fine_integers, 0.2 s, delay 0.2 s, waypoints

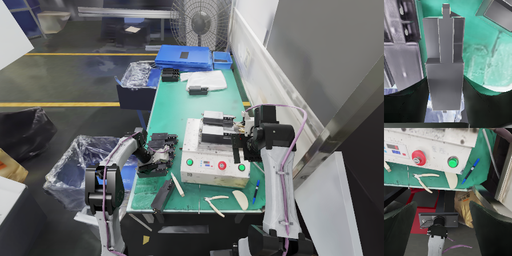R 274 -268 309, 46 1 -89, 0 -100 -1, 87. L 405 162 71, -1 -33 -94, -100 -1 1, 50. Camera -70 -49 863, 69 -3 -73, -6 -100 -2
27424,-26849,30884,-30407,10,-7424,8700,40533,16218,7110,20441,-20243,3300,4989

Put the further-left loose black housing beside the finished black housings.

27430,-26849,30890,-30405,9,-7431,8700,40577,15992,7511,20375,-20208,3354,762
